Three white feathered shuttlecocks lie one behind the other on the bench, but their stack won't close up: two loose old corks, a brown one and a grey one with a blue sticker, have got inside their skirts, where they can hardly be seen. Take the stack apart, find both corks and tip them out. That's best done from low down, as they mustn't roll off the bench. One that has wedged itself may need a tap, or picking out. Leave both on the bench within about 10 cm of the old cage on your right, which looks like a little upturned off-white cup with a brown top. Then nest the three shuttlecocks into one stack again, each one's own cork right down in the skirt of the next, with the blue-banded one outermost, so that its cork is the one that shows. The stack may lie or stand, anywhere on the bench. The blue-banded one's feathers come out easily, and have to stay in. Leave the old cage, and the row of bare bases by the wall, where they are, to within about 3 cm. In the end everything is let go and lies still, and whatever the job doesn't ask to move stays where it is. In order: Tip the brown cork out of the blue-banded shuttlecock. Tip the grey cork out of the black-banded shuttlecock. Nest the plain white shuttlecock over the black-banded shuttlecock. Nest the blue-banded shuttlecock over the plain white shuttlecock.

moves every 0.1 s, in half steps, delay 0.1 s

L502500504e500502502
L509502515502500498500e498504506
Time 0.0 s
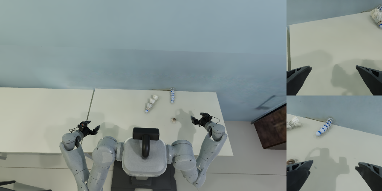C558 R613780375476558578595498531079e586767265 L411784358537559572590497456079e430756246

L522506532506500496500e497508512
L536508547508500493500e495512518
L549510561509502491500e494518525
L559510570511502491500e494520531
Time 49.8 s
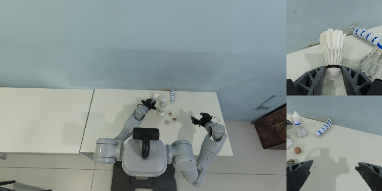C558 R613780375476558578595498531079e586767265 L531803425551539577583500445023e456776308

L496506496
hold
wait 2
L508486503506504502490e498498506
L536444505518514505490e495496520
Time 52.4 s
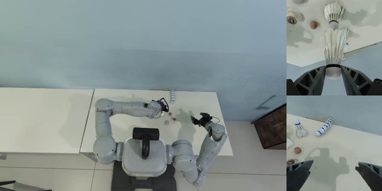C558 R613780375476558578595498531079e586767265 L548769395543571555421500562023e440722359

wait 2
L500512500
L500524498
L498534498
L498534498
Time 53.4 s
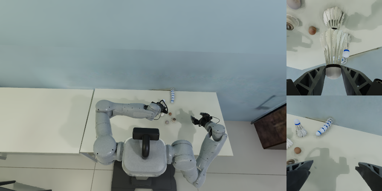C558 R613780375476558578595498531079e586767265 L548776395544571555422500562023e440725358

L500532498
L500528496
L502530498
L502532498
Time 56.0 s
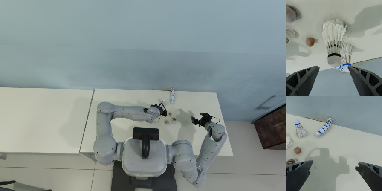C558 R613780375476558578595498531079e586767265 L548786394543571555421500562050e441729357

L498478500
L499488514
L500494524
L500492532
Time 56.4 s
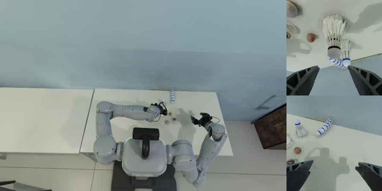C558 R613780375476558578595498531079e586767265 L548783395543571555422500562050e440728358

L502492530
L504492528
L502492528498500500500
L502494522
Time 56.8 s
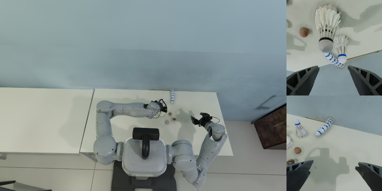C558 R613780375476558578595498531079e586767265 L548782401543571555421500562050e441726358

L501500520
L503508514
L501510514
L501512512
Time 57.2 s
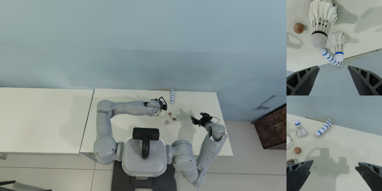C558 R613780375476558578595498531079e586767265 L548782405543571555421500562050e441726359

L499512510
L499512510
L501510508
L501508508
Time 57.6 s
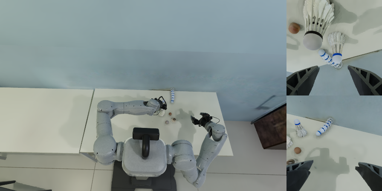C558 R613780375476558578595498531079e586767265 L548784408543571555421500562050e442726358

L500508506
L500508506
L502506504
L500506504
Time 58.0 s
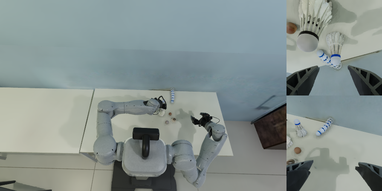C558 R613780375476558578595498531079e586767265 L548786409543571555421500562050e442727359

L500506504
L500506504
L500506504
L500506504
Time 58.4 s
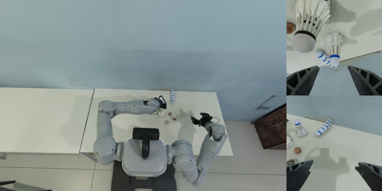C558 R613780375476558578595498531079e586767265 L548787410543571555421500562050e443727359

L500506504
L502506504
L502506504
L500506504
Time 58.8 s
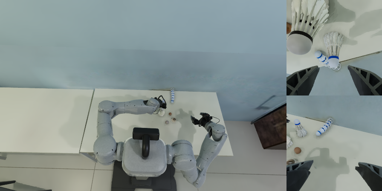C558 R613780375476558578595498531079e586767265 L548788411543571555421500562050e443727359

L500504502
hold
hold
hold
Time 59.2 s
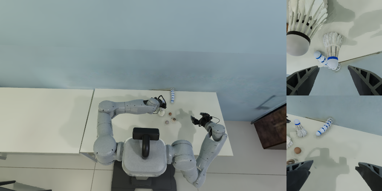C558 R613780375476558578595498531079e586767265 L548788412543571555421500562050e444727359

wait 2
L504508506500500502492
L511518513500500502492
L513522515500500500493
L507516512
L507514512
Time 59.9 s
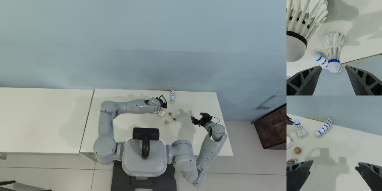C558 R613780375476558578595498531079e586767265 L550791414543572555422499562042e447728359

L511518515
L511522517
L507516514
L502506506500498500492
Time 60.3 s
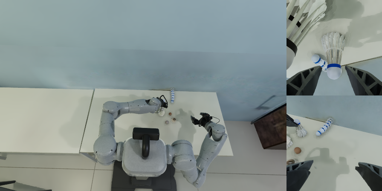C558 R613780375476558578595498531079e586767265 L553795417543572555422500562041e450729359

L500500502500500500492
L500500502500500500484
L500500502500500500484
L500498500500500500484
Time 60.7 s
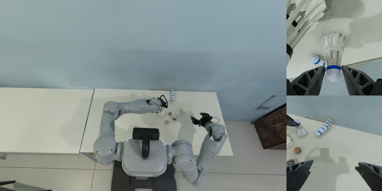C558 R613780375476558578595498531079e586767265 L553796417543572555422500562025e451730359

L500498500500500500486
L500498500500500500487
L498498502500500500492
L498498502500500500492
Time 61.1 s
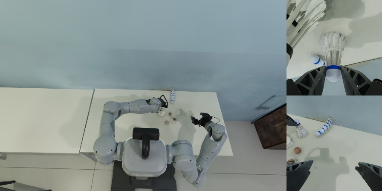C558 R613780375476558578595498531079e586767265 L553796417543572555422500562022e451729359

L500488500500500500492
L500476500
L500468502
L498468502
